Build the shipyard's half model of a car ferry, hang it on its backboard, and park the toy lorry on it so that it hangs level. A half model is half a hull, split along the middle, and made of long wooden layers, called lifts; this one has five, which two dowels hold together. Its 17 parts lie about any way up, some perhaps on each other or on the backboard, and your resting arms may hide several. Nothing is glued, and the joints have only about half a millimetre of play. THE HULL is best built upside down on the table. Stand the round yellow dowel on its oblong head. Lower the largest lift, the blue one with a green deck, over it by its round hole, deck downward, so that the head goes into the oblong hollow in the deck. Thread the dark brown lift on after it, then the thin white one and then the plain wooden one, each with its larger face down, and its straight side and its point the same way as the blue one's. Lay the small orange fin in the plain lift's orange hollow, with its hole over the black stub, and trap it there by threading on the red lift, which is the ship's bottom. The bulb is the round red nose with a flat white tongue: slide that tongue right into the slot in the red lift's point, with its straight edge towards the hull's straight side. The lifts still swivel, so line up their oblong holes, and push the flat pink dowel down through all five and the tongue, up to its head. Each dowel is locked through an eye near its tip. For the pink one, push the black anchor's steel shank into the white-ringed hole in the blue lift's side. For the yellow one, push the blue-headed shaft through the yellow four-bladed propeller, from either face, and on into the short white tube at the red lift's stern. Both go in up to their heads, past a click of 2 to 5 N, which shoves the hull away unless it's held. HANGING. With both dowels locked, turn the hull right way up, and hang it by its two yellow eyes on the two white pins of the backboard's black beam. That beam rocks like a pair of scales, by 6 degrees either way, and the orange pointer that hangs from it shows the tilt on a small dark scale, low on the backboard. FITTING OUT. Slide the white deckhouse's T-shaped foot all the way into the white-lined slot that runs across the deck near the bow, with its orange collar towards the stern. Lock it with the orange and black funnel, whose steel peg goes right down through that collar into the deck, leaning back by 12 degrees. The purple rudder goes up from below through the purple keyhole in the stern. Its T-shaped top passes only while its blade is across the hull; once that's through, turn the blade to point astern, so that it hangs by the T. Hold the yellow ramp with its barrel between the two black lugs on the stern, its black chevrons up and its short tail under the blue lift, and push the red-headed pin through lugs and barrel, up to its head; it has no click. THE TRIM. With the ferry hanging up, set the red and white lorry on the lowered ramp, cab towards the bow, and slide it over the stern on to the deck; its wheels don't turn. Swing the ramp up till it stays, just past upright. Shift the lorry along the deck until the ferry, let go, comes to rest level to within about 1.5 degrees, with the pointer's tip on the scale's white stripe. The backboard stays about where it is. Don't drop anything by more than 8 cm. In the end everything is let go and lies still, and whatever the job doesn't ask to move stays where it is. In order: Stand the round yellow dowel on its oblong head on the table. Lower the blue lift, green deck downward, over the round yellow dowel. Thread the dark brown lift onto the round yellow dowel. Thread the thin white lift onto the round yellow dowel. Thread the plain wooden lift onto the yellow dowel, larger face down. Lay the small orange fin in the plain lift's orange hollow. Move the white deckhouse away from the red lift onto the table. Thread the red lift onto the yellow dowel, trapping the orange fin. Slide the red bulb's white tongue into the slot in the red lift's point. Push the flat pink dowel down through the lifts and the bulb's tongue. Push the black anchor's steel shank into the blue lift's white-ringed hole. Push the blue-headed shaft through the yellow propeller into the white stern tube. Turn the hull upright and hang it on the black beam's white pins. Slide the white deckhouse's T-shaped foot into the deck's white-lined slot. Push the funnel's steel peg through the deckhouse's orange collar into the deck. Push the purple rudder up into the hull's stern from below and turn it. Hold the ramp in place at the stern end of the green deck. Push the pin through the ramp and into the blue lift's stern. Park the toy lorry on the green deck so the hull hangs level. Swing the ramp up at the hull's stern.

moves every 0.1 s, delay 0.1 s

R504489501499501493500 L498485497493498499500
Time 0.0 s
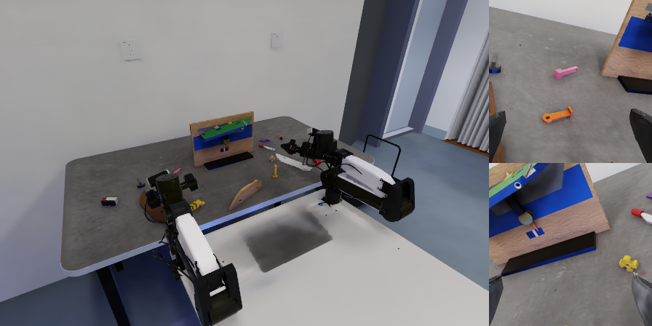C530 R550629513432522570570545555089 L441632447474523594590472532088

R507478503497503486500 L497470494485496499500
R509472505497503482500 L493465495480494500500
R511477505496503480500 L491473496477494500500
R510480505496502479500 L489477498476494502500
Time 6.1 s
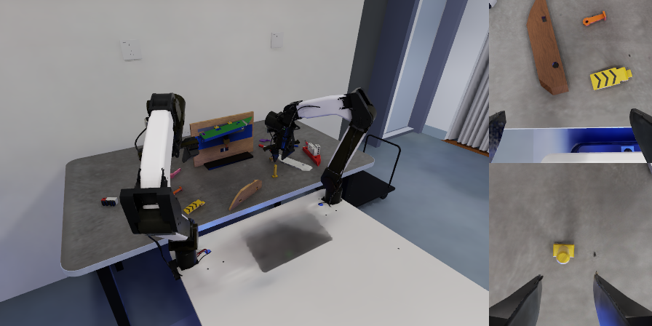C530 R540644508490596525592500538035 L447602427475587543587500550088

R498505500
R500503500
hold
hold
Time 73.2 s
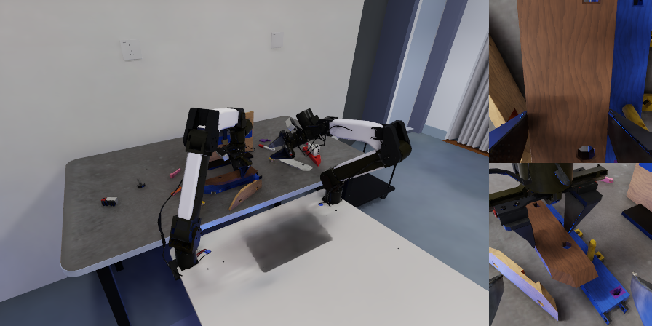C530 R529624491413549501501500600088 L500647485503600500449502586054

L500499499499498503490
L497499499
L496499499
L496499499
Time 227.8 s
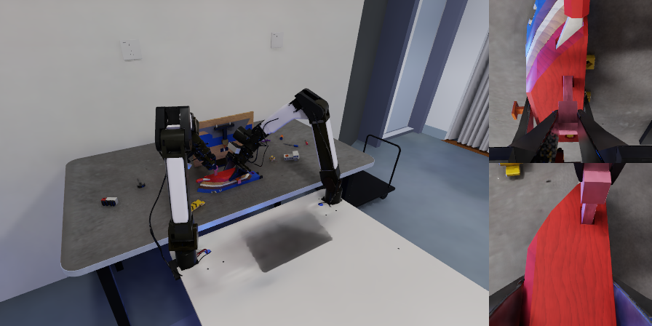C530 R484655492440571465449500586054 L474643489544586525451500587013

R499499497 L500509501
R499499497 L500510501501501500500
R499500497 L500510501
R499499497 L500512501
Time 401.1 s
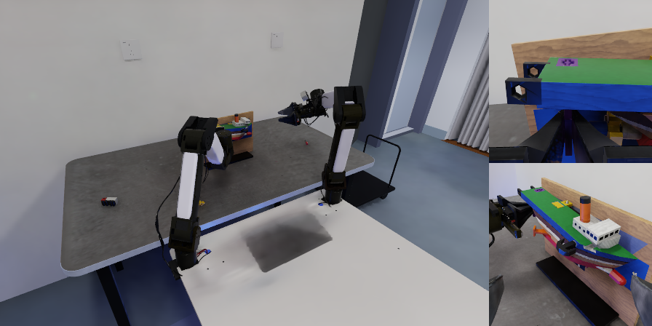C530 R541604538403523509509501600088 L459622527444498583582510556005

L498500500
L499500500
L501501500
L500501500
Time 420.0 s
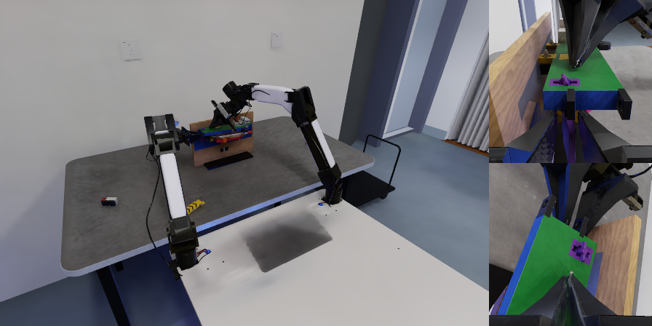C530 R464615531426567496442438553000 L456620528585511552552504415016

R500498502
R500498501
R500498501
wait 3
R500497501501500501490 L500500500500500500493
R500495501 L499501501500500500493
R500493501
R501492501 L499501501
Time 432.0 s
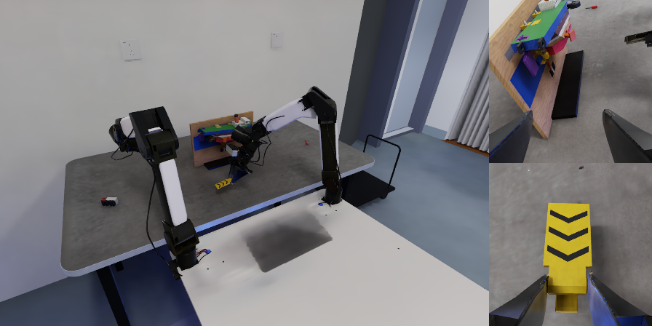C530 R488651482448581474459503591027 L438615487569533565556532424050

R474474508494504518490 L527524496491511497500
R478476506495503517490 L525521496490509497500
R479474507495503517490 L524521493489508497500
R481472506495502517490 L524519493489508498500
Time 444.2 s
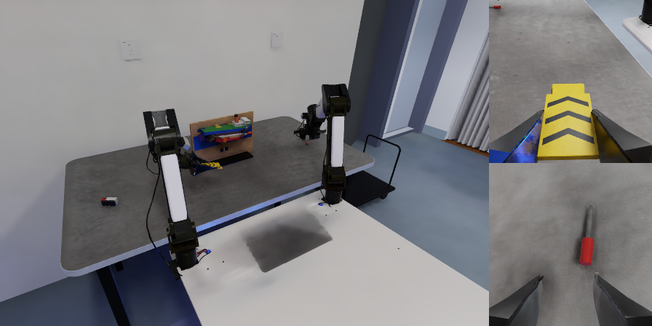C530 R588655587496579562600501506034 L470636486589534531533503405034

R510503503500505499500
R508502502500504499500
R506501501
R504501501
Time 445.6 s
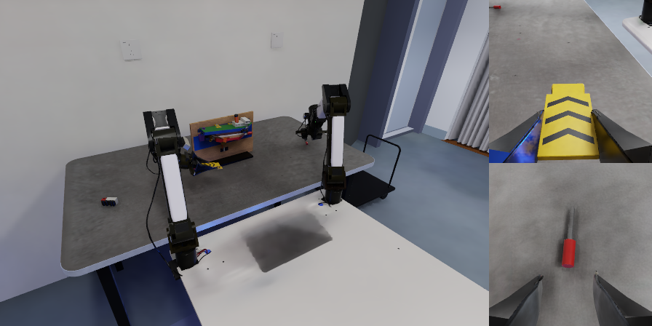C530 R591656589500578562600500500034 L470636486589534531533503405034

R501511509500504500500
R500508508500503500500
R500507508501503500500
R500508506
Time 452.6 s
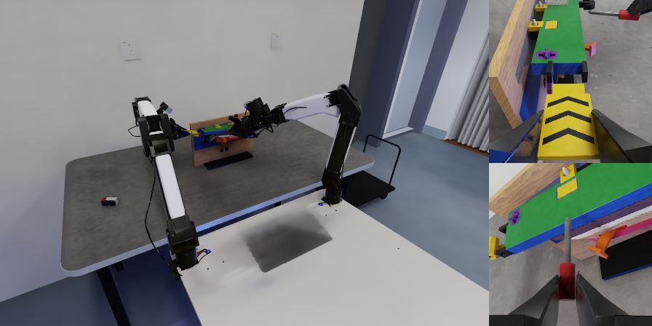C530 R484616516425549546565567535011 L445613515575545548552504415034

R477492486498498506490
R476493484498498506490
R477495482498497506490
R481494487499498506490
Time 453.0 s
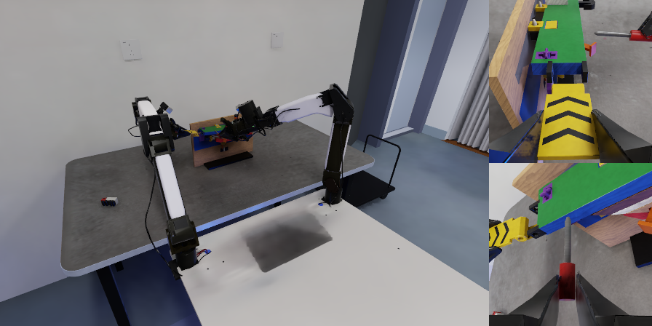C530 R476616509421546541560572535011 L445613515575545548552504415034

R485493491499498505490
R488496494499499504490
R489499496500499503490
R490500497500498503490
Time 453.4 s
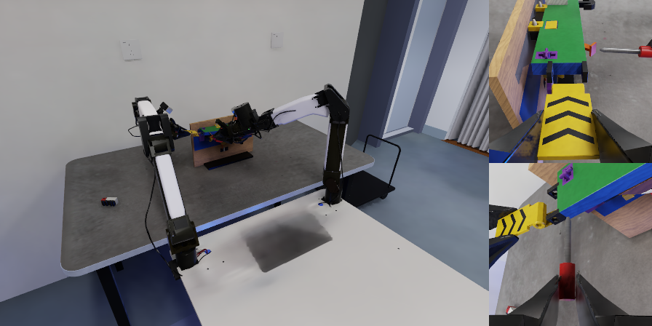C530 R471616506419544539557575534011 L445613515575545548552504415034

R492498498
R492497497
R492498496500499502490
R492499497499499502490
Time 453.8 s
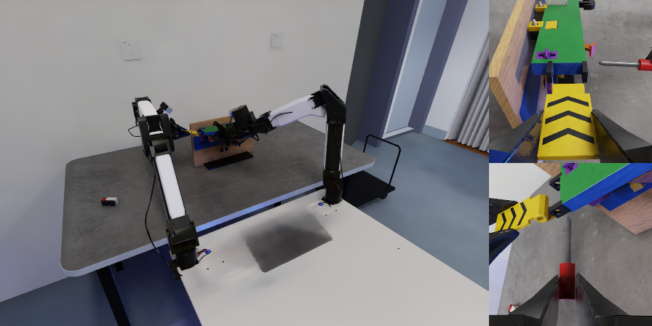C530 R469618505418543538555576534011 L445613515575545548552504415034

R494498498
R496496499
R497495499
R498495500
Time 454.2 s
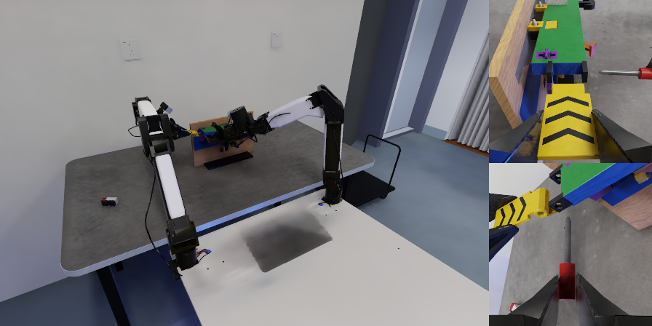C530 R467618505418543537555576534011 L445613515575545548552504415034

R498495500
R498495499
R498496500
R499498499
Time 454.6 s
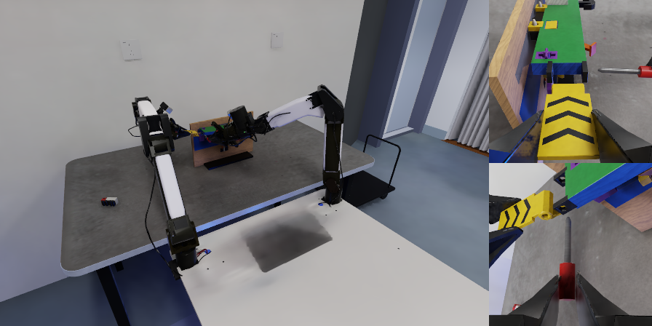C530 R467617505417542537554577534011 L445613515575545548552504415034

hold
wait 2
L502500502
L504500504500500501490
L505501503
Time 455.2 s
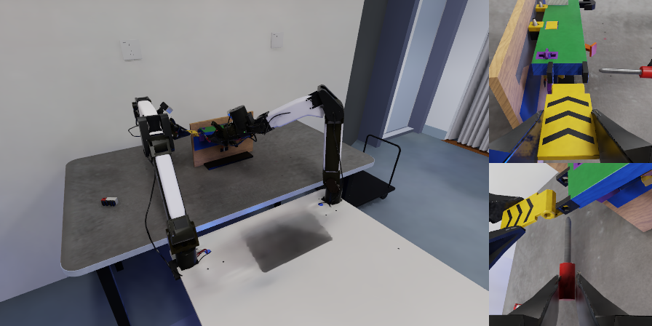C530 R467617505417542537554577534011 L446613516575545548552504415034

L503501502
L501500502
L501500502
L502501502
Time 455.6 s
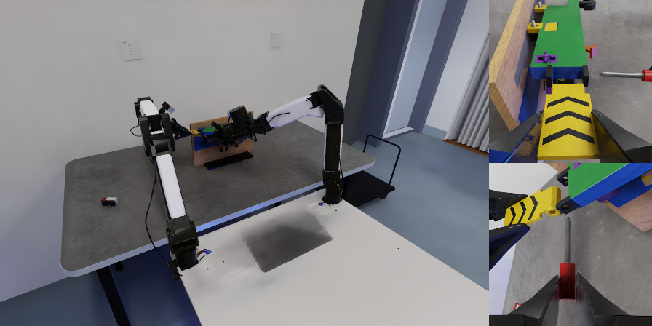C530 R467617505417542537554577534011 L447613516575546548552504415034

L503501502
L503501502
L503500503
L503500503
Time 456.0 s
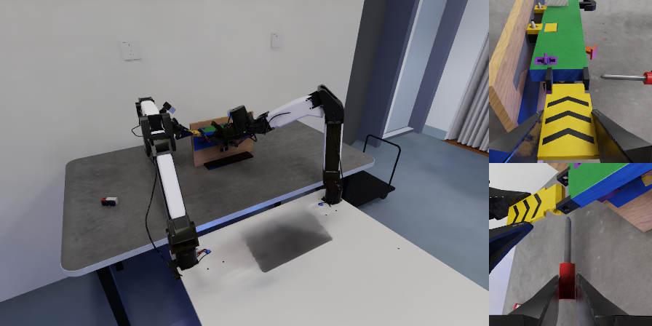C530 R467617505417542537554577534011 L448613517575546548552505415034

L503500502
L504500503
L504500503
L504500503
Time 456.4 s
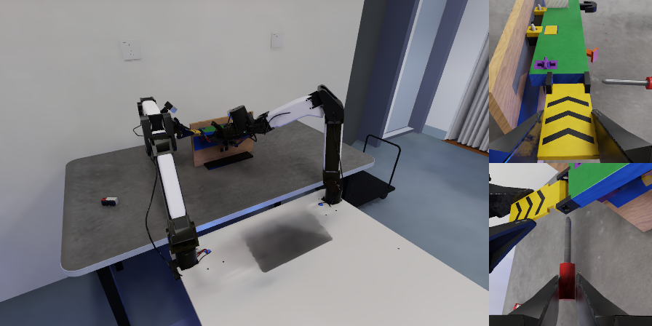C530 R467617505417542537554577534011 L449613518575546548552505414034

L504500503
L502500502
hold
hold
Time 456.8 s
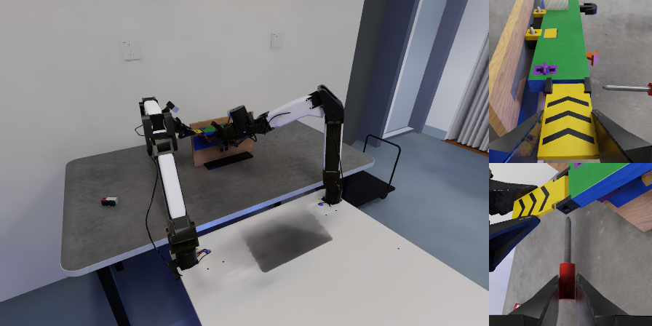C530 R467617505417542537554577534011 L450613518575546548552505414034

hold
R499500502501498497490
R499500503503496493490
R499502504502497493490
R500506505501498494490
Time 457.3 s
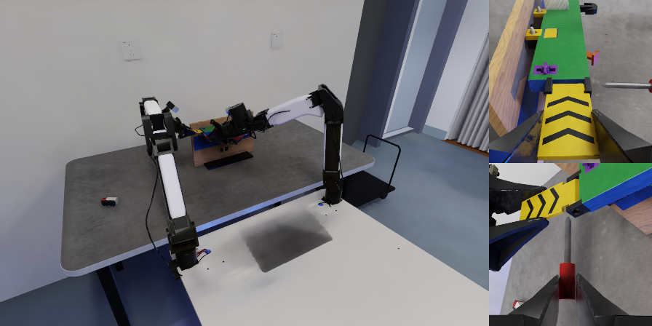C530 R466615506418544535556574538011 L450613518575546548552505414034

R500507503500499497490
R500505502
R500504501
R500503501
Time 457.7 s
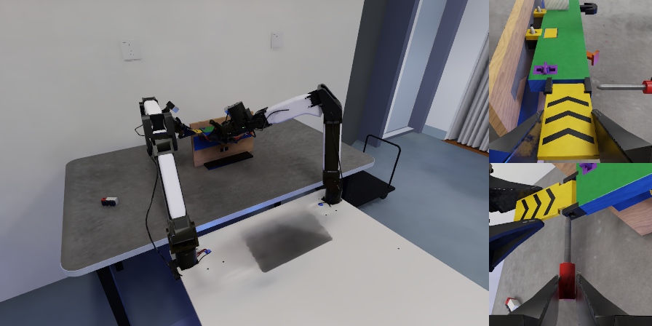C530 R466616506418546534557572539011 L450613518575546548552505414034

R500503501
R501503501
R501503501
hold
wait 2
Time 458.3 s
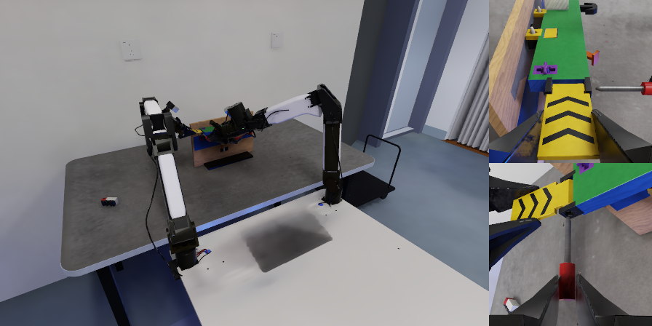C530 R466617506419547534558572538011 L450613518575546548552505415034

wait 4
R499500501
hold
R499500501500500499490
hold
R499500502
R499502503
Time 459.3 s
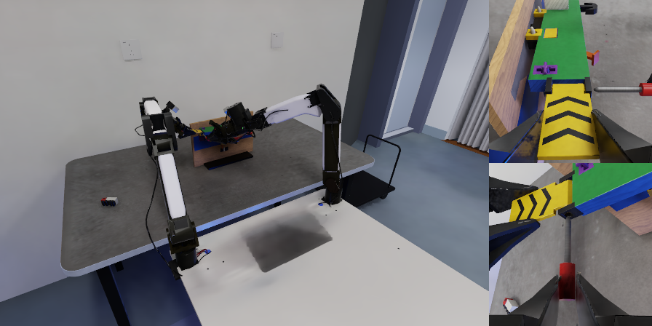C530 R466617507419547535558572538011 L450613518575546548552505415034

R499501503
R498500503
R498499503
R498500503
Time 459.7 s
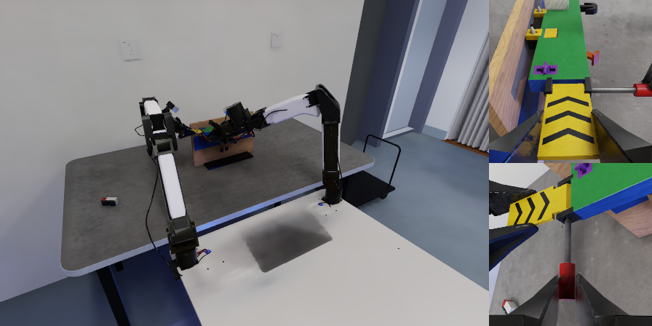C530 R465617508419547535558572538011 L450613518575546548552505415034

R499501502
hold
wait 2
R499500503500500499508
R498500504
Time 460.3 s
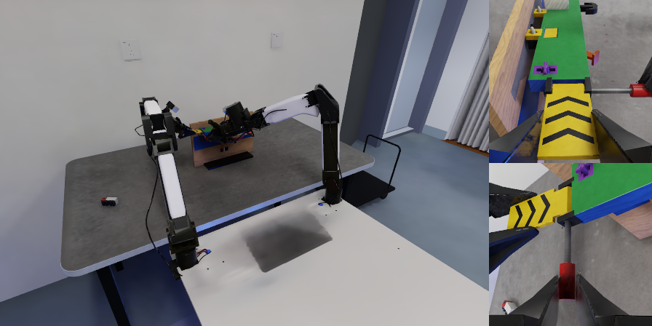C530 R464617509419547534558572539011 L450613518575546548552505415034

R497500504499500500500
R497500505
R497499505
R498499504
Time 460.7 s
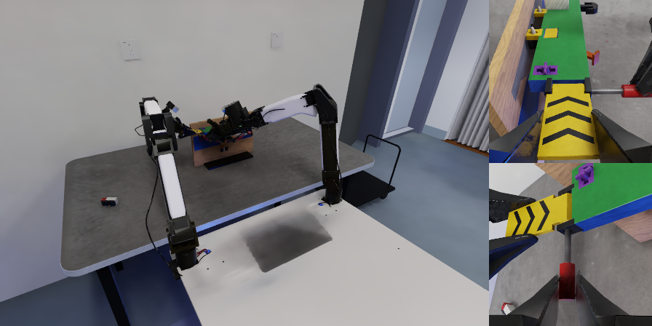C530 R463617510419547534558572538011 L450613518575546548552505415034

R498500504
R498499504
R498499502
R499500501
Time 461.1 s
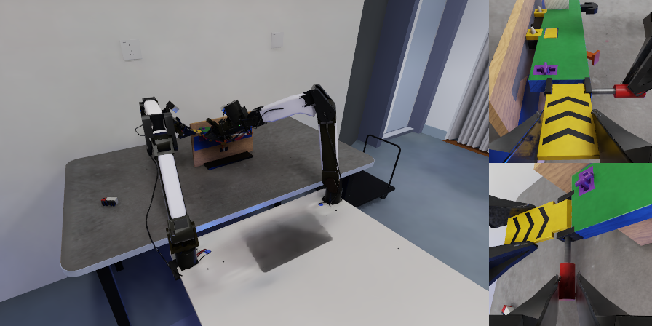C530 R462617512419548534558572538011 L450613518575546548552505415034

hold
hold
L500500500500500500517
L500500500500500500517
L500500500500500500514
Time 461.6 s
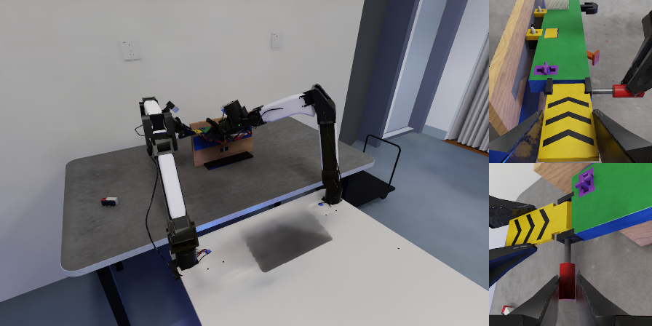C530 R462617512419548534558572538011 L450613518575546548552505415048

hold
hold
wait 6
R499499503500501501500
R497499505
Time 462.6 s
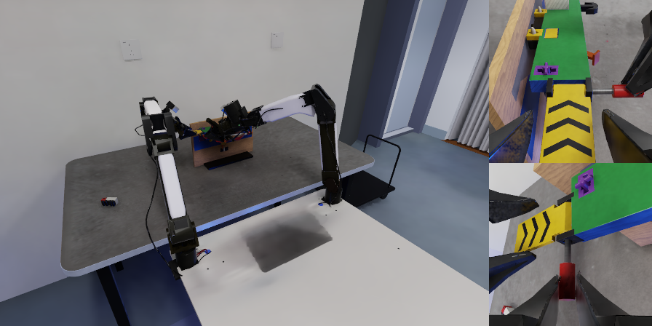C530 R462617512419547534558572538011 L450613518575546548552505415049

R496499506
R496500507499501501500
R497500505
R497500504
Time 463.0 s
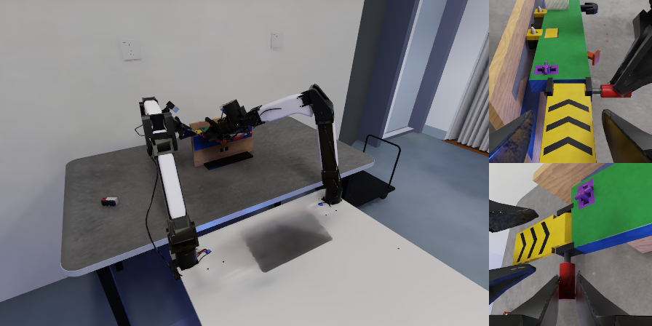C530 R461617514419547535558573537011 L450613518575546548552505415049

R497500504
R497500504
R499500502
hold
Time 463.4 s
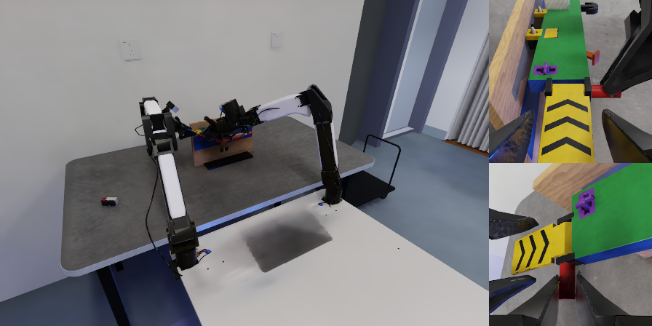C530 R460617516419546535557573537011 L450613518575546548552505415049

hold
hold
R500500500499500500514
R500500500499500500513
R500501499499500500508
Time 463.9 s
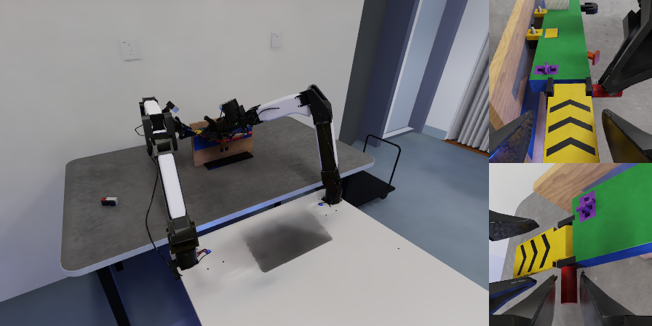C530 R460616517419546535557573536023 L450613518575546548552505415049

R500502498
R500502498
R500502498
hold
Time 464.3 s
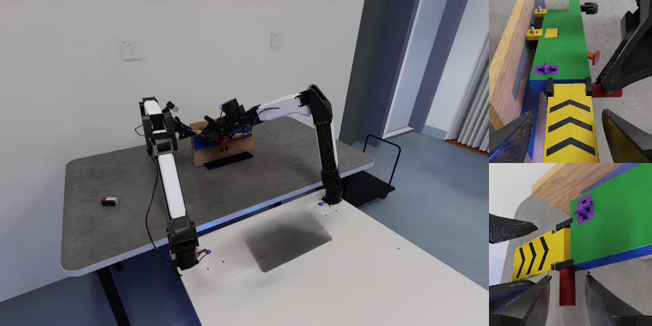C530 R460616516419546535558573536024 L450613518575546548552505415049

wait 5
R509494496 L492495494
R518489492 L484490489
R522484492501500500500 L473497486501500504500
R522484494502499500500 L468506485501500508500
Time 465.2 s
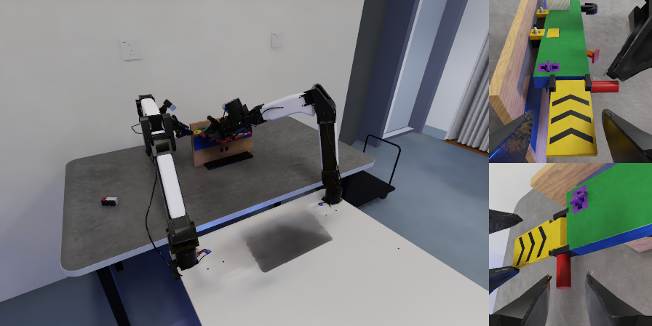C530 R465614514418547534557574536024 L445611516574547549552507415049

R516491496 L477509489500501508500
R520489501504495499540 L478514490500501510500
R526486504507490498540 L475519490500501513500
R526484505509489499540 L475520491500501513500
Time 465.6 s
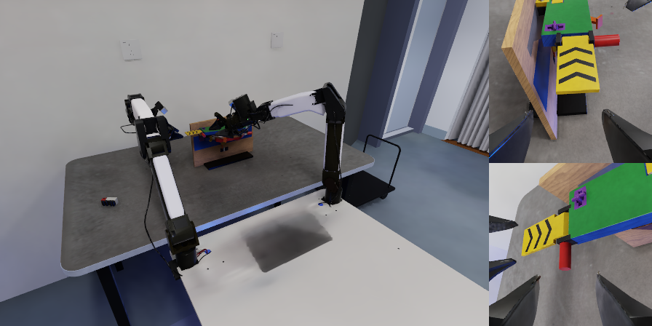C530 R473609513417546531556572542058 L435616512567556549551514415049

R522487504510488499531 L473521489500501514500
R521490504510487499518 L473523488500502515500
R519490505510489499506 L475519490500502514500
R519492507511489499500 L474517489500503514500
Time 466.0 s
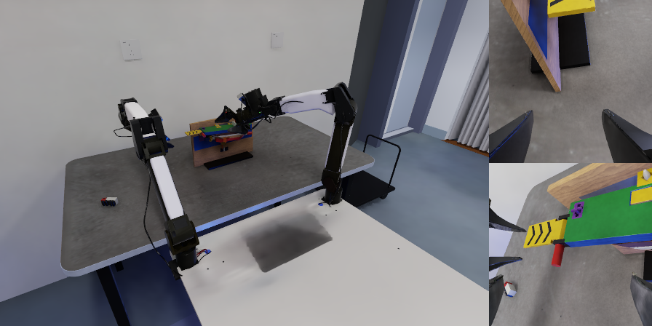C530 R481605516413544525549566557088 L425624507557568547547520414049

R521496509511488498500 L472519486499503515500
R520497509511489498500 L474518486498503514500
R521499509511489498500 L474517485498504513500
R524501511512488497500 L473518483497505514500
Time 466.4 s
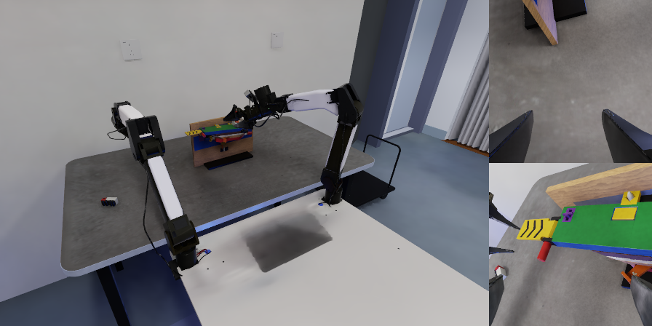C530 R489605520412543518542557570088 L415631502546578543539526412049

R524502512511490497500 L474517483497504513500
R525502511512489497500 L474517481497504513500
R528503512512488498500 L473516479496505513500
R528503512512489498500 L474515480496505512500
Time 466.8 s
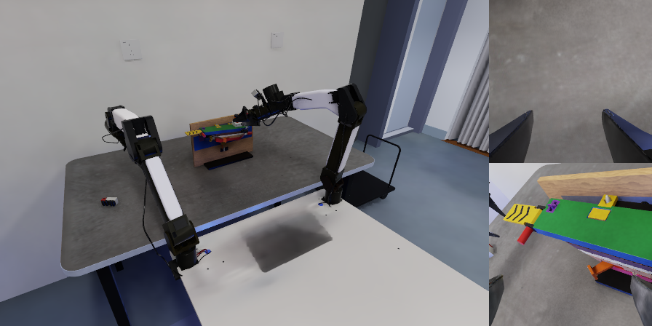C530 R499606526411545513535546582088 L405637494534587537531527409049

R530503510512489499500 L475514479495506512500
R533502510513489500500 L476514478494506512500
R533501510512489501500 L476513477494506511500
R533499508513489503500 L475513475494506511500
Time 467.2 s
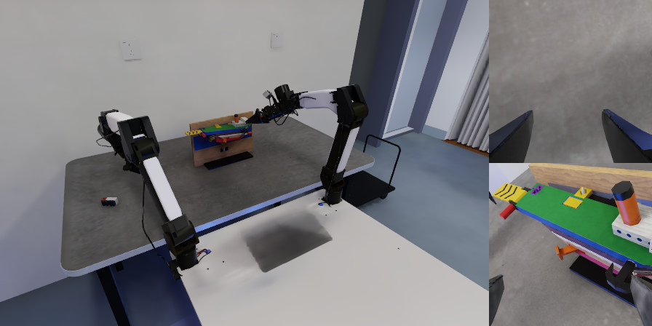C530 R511608532411544509526534590088 L396643486523593528521523405049

R535497507513490504500 L475513473493507511500
R534496506513491504500 L477512474493507510500
R532493504513492506500 L478511473492508510500
R531492502513493507500 L478510472492508509500
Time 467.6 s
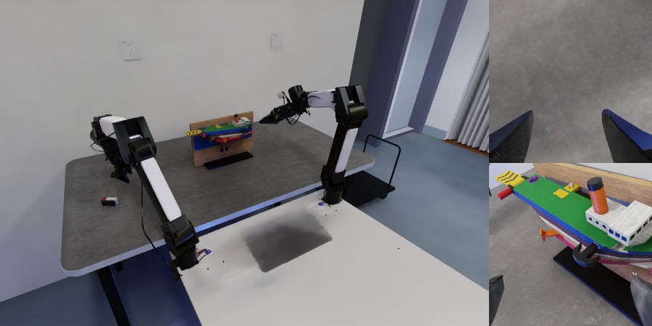C530 R524608536408538507516521596088 L387648476513598518510516402049

R528491501512494507500 L480509474492507508500
R517492499509495505500 L487505483495505505500
R513493498507496504500 L491504485495504504500
R512493499506497504500 L492503486495504504500
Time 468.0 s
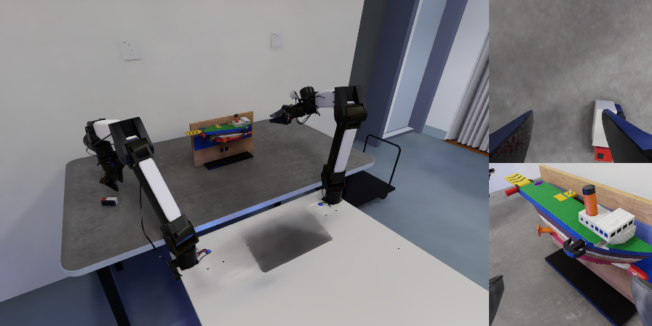C530 R533606537405532507510510599088 L381651468506599509503509400049

R513493499506498504500 L492504486495504504500
R510493499505498504500 L492503487496503503500
R508494498504499504500 L494502489497503502500
R507495498503499503500 L495502491497502502500
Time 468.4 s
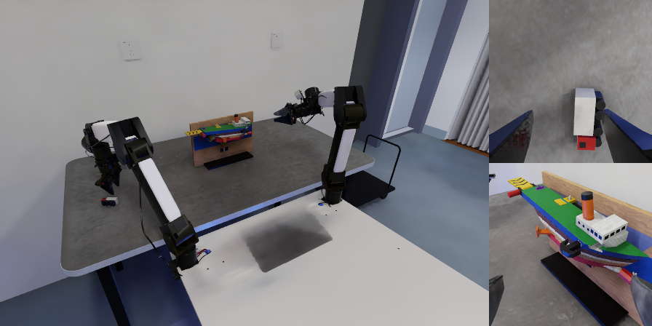C530 R537605538404527508509505599088 L379652464502600504499504400049

R506494499504499503500 L496501492497502502500
R506494498504498503500 L496502492498502501500
R506494498503498503500 L496502492498502501500
R505495498502499502500 L496501493498502501500
